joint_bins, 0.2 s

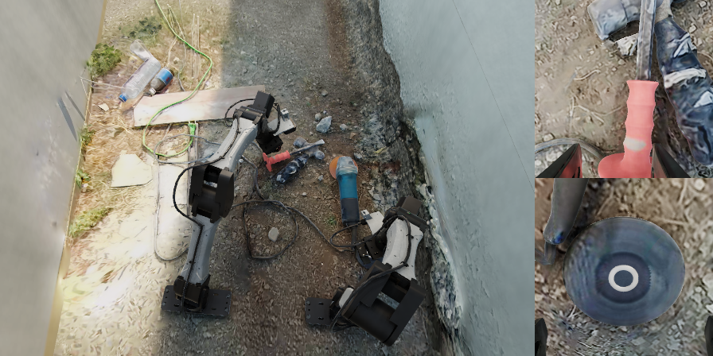R joints -29 76 46 -58 2 -51, 177 -315 72, 1 -4 -100, 38 -92 4, 98. L joints -16 134 124 -57 15 39, 514 20 110, 29 -34 -89, -83 -55 -6, 43. Camera -105 0 1001, 48 3 -88, 8 -100 1

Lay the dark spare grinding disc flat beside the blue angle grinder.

128 130 125 132 129 126 255 127 133 135 125 128 130 110
